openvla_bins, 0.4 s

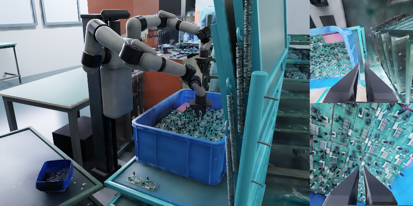R 221 76 1248, 4 90 43, 99 3 -15, 10. L 299 -197 1569, 3 93 36, 62 -30 72, 14. Camera 666, 0 -94 -34

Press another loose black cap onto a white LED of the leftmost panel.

129 128 134 130 129 128 28 128 128 128 128 128 128 38
